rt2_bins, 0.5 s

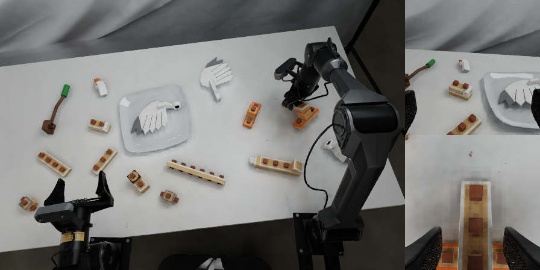R 400 -326 64, -3 1 -100, 58 -82 -2, 54. L 180 306 193, 99 4 -16, 4 -100 4, 100. Camera -20 -13 840, 40 1 -92, -11 -99 -6

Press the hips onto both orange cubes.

0 128 128 116 128 128 128 113 128 128 128 128 128 128 0
